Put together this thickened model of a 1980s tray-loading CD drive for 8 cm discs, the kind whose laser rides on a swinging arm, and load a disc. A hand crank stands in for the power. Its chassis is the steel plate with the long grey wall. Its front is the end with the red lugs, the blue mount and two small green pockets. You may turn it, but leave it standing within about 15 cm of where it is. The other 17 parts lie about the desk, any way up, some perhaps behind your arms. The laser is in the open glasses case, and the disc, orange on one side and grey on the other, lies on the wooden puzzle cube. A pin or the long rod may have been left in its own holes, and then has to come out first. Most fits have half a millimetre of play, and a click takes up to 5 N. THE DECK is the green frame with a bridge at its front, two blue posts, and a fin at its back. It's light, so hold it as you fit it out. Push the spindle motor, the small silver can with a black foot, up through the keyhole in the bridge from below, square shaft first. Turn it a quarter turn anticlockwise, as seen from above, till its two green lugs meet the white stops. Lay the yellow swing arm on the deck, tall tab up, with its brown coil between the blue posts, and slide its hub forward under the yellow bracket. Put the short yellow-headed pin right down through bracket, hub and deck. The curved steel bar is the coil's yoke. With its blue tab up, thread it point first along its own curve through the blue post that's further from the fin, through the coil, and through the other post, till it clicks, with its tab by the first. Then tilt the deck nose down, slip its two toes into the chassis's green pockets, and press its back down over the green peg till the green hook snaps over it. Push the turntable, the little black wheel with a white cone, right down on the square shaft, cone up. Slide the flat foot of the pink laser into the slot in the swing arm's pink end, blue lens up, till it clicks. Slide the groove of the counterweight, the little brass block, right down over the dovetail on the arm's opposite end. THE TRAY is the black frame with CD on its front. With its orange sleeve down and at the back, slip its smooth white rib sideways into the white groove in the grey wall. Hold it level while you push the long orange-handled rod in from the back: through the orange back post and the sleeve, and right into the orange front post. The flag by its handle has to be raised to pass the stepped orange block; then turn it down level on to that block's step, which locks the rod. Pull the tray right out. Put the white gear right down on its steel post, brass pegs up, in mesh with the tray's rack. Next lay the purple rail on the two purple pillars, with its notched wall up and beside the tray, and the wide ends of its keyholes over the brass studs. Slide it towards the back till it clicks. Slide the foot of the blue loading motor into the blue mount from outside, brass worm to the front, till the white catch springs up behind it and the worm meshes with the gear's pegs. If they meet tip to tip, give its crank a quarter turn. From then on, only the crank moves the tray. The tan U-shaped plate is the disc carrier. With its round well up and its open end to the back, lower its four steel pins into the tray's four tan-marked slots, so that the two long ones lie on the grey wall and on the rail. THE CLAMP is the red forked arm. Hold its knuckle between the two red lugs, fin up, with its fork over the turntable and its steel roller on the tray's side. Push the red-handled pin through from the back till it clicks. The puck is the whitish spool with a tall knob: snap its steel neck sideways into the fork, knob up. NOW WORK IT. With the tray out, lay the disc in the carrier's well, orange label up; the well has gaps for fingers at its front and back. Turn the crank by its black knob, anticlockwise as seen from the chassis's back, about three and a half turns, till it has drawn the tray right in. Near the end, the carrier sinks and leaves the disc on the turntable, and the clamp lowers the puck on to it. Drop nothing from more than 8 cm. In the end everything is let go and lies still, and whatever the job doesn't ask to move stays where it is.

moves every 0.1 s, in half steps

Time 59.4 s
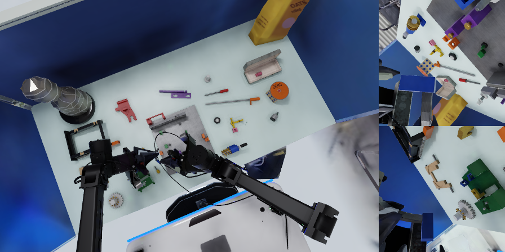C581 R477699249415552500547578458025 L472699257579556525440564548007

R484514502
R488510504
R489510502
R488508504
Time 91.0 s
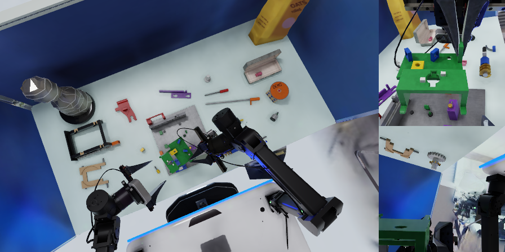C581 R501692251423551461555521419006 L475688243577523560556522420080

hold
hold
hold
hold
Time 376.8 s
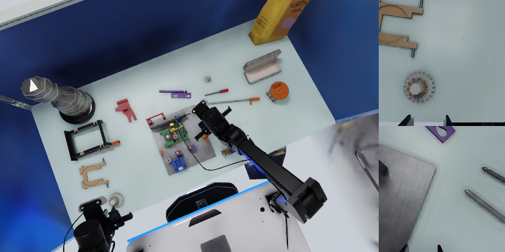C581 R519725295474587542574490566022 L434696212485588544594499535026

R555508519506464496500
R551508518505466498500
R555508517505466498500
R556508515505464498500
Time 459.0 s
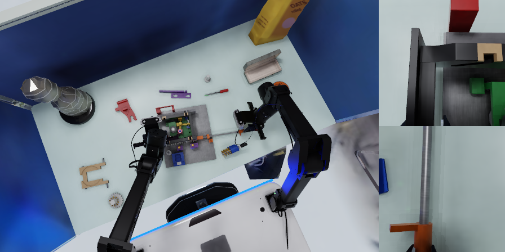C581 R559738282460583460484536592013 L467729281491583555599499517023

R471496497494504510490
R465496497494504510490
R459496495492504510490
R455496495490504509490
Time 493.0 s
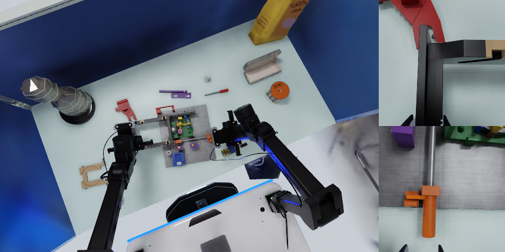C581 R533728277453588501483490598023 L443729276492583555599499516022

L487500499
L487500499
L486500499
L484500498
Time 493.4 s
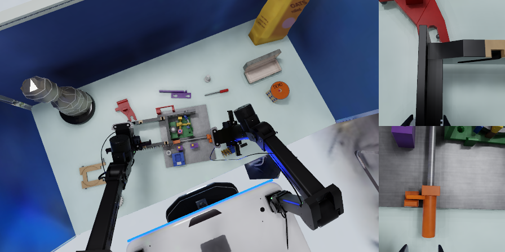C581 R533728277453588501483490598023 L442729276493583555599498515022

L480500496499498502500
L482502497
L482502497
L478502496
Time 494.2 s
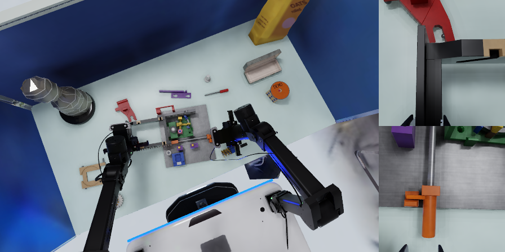C581 R533728277453588501483490598023 L440729276495583556599497514022

L479500498498496506500
L481500499498496506500
L500500500500500500500
hold
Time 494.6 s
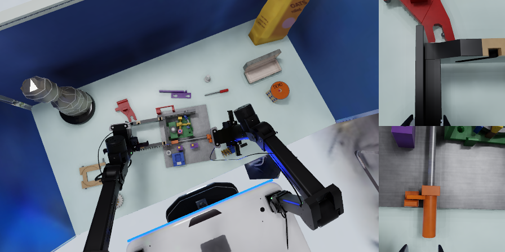C581 R533728277453588501483490598023 L440729275495583555599497514022

hold
hold
L500500500500500500505
L500500500500500500505
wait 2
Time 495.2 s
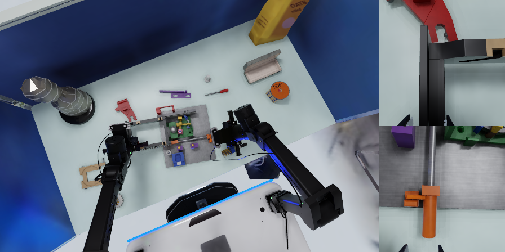C581 R533728277453588501483490598023 L439730275494583555599498514027

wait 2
L506496502500500500500
L507492503501498503500
L508474490
L511456477502498501500
L514446469
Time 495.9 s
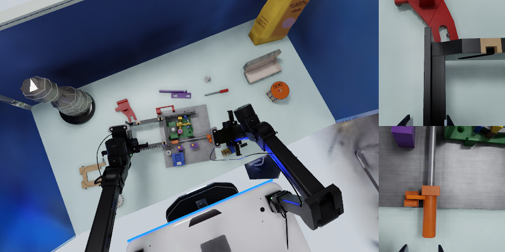C581 R533728277453588501483490598023 L439724273490582556599501516027

L515450467
L518476477498502495500
L519494490496504494500
L518504498497504492500
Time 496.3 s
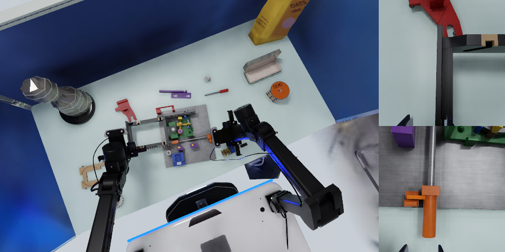C581 R533728277453588501483490598023 L438719269488582555598502518027

L517504500498504493500
L518504503500504494500
L518502503500504494500
L516502502500504494500
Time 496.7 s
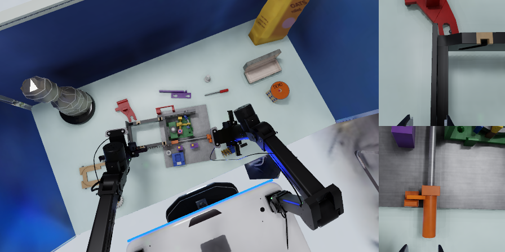C581 R533728277453588501483490598023 L440719269490583555599501517027

L510502502
L504502501
hold
hold
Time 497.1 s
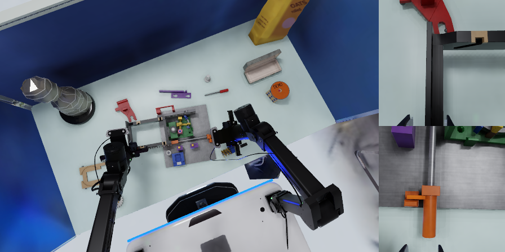C581 R533728277453588501483490598023 L440719269492583555599499516027

hold
R507494498499508502500 L495500479497506501506
R513486494499516502500 L489500457493512502506
R518480492497526501500 L481500434490518503500
R521478491497530501500 L478500425490522505500
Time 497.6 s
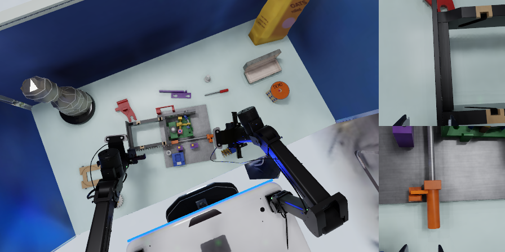C581 R534725276453588505490490599023 L439719263494584553599500511033

R523482492497530501500 L481502428488524504500
R523480492497530501500 L483502429489524502500
R523480492497532503500 L483502423489524502500
R522480494497530503500 L486504426488524504500
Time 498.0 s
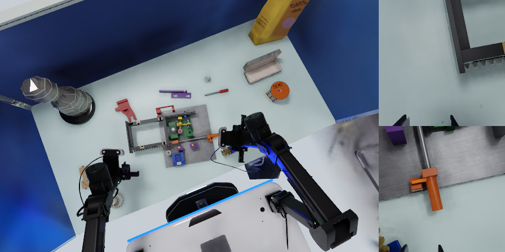C581 R539721273453587514511490599023 L434719248500588548600502497033

R523482492496530500500 L485504428488524504500
R523482490496530500500 L483504423486526503500
R523482490496530500500 L484504425487524501500
R523482490496530500500 L486504426487526501500
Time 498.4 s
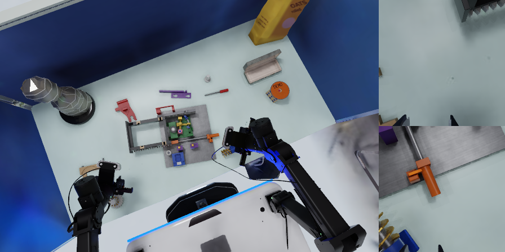C581 R543717271455587521528492596023 L430719235504591541599503484033

R525482491496532500500 L487506422487526501500
R523484490496530500500 L489504425487524501500
R523484490495530502500 L489504425487526501500
R526482489495532502500 L487504422487526499500
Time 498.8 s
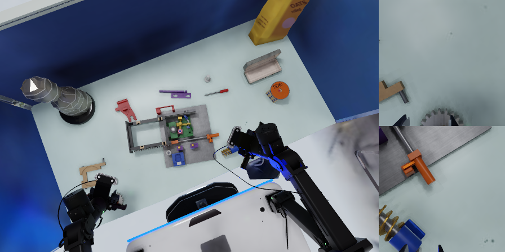C581 R546713270458587526543493590023 L427719224507593535596503472033

R523482490496530500500 L489506425487524499500
R528480489496534500500 L489506423487526499500
R530474488496538500500 L490504421487528499500
R520480493497528501500 L497504443490520498500
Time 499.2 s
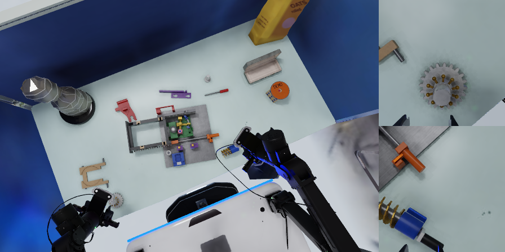C581 R552708267464587533562495579023 L422720210510596526591502459033

R523480492497530501500 L506502472494512498500
R528476489495536502500 L510502491497506497500
R533468487497542503500 L508502495
R533470487497542503500 L507502494
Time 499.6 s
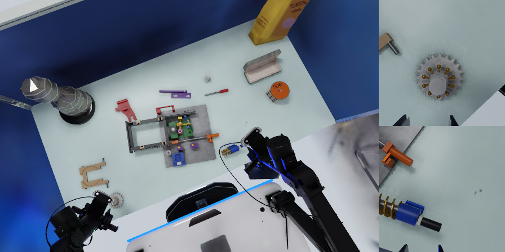C581 R556704264470587539577498564023 L422720208510596525590502456033

R523480492497530501500 L507502494
R519484495498526499500 L506502496
R519484495498524499500 L505502498
R521482495498524499500
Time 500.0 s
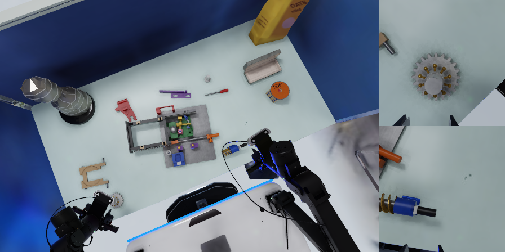C581 R560700262476588542586499551023 L423720207512596524589500455033

R517486496497520501500
R514488497498518499500
R514488497500516500500
R513488499500516500500
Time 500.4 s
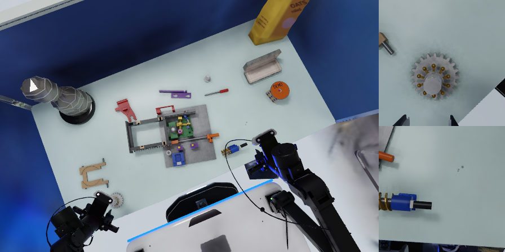C581 R562698261480588543590500543023 L423720207512596524589500455033

R513488499500516500500
R511488500500514500500
R508492501500510500500
R503496503
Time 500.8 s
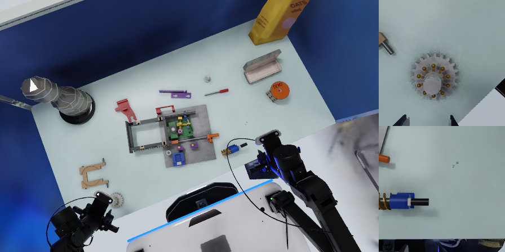C581 R563697260482588543593501537023 L423720207512596524589500455033

R503498503
R502498505
R502498505
R502498505
R500498504
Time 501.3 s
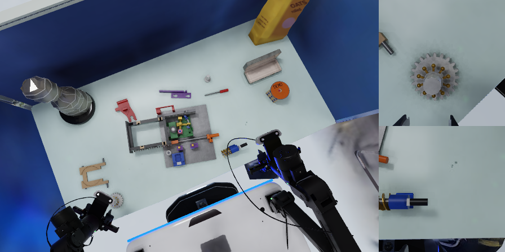C581 R564697261482588543593501536023 L423720207512596524589500455033

hold
hold
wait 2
L500510504
L502522507
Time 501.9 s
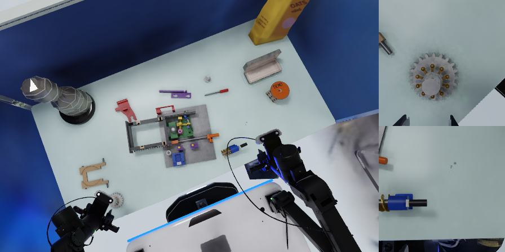C581 R564696261483588544593501536023 L424721207512596523589499455033

L502532511
L501534513
L499526513
L499520513
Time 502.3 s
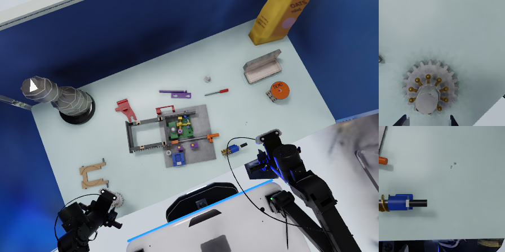C581 R564696261483588544593501536023 L425727209513596523589499454033

L498518510
L499516508
L497514507
L497514507
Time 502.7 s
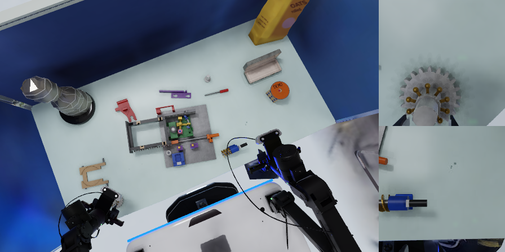C581 R564696261483588544593501536023 L425730210513596524589499454033

L498514506
L498514506
L496508505
L496504505
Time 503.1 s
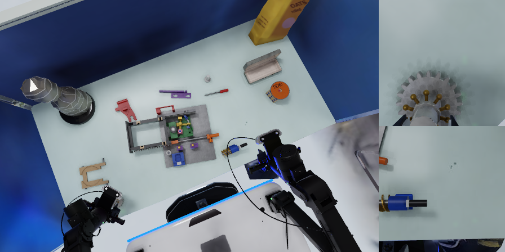C581 R564696261483588544593501536023 L425732210513596524589499454033

L497500503499498502468
L497500501499498502468
L496500500499498502481
L496500500499498502484
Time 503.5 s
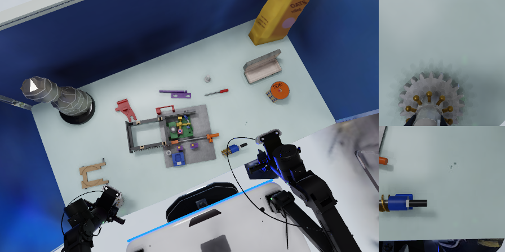C581 R564696261483588544593501536023 L425733211513596524589499455018

L496500500499500502484
L496500500499500502483
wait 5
L500484500
L500468500
L513450510
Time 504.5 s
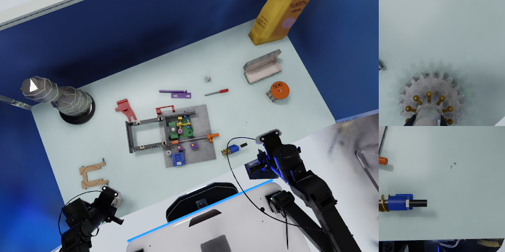C581 R564696261483588544593501536023 L424729211511597523589501455018

L524442516
L544454530501502496490
L558468540500502496490
L556478539
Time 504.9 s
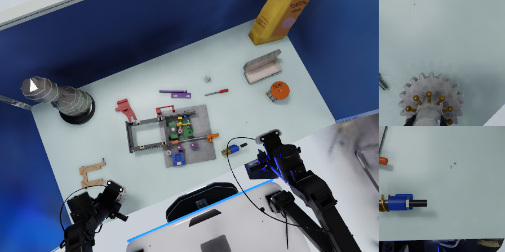C581 R564696261483588544593501536023 L431721217511597523588501452018

L554482543500500496490
L557486546501502496490
L562488550
L542490536
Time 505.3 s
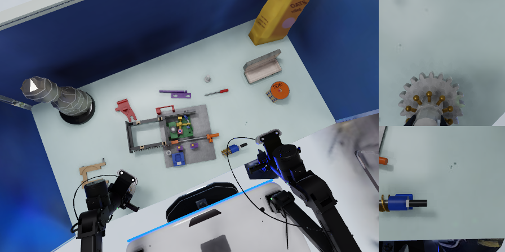C581 R564696261483588544593501536023 L442719225513597523587501450018

L541488538501500496490
L549486545
L561486552501504496490
L543490534
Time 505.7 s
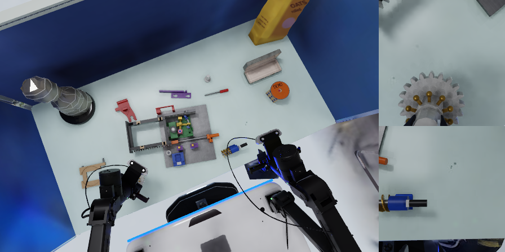C581 R564696261483588544593501536023 L450718234513596523585500448018

L543490534
L550488543501502498490
L564486551
L543488532
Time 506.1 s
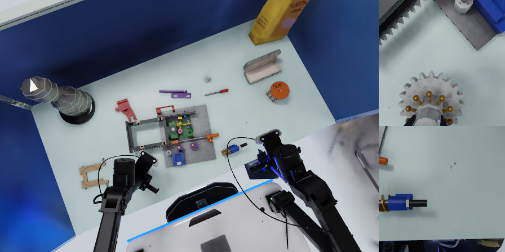C581 R564696261483588544593501536023 L459716242513596523584501446018

L541488531499500497490
L549488540499502497490
L563486548
L544490530499502497490
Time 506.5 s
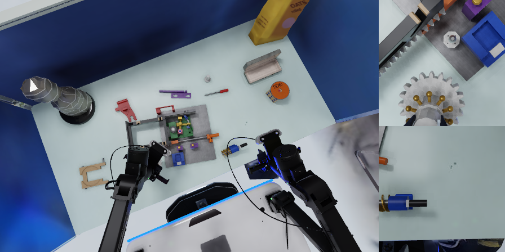C581 R564696261483588544593501536023 L468714250514596523583501445018

L537492525499502497490
L535494526
L538492528
L532494521499502497490
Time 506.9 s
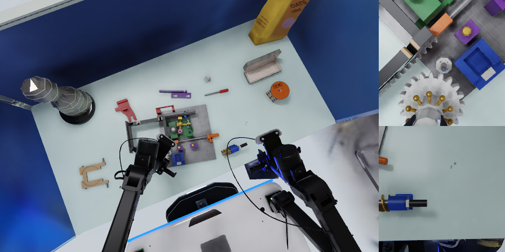C581 R564696261483588544593501536023 L474714255514596522583501444018

L526494516
L518496509
L517498507
L515500506501502498490
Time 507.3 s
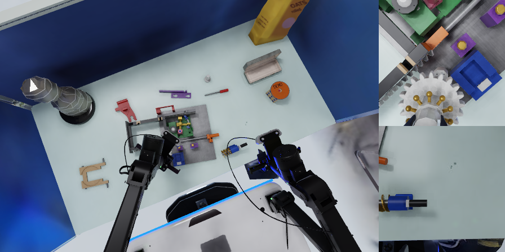C581 R564696261483588544593501536023 L476714258514597522583501444018

L516502508
L517500511
L517500511
L515498510
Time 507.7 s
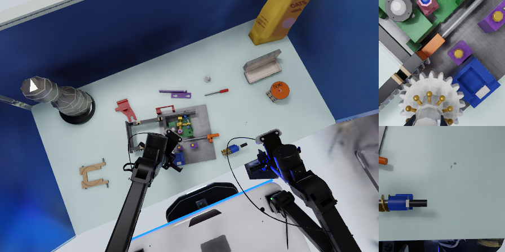C581 R564696261483588544593501536023 L478715259514597521582501443018

L510496506
L507496503
L506494500
L506494500
L506494500
L506494500
L504494501
L504496501
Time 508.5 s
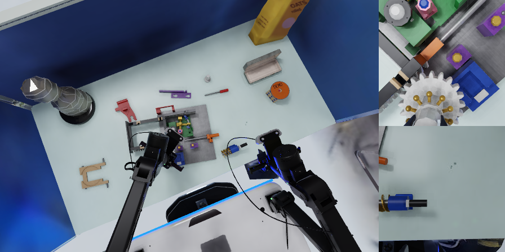C581 R564696261483588544593501536023 L479715260514597522582501443018

L502496501
hold
hold
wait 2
L500498500501502498490
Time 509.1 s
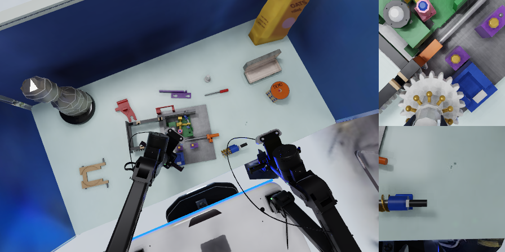C581 R564696261483588544593501536023 L480715260515596522582500443018

hold
hold
hold
hold
L499508497
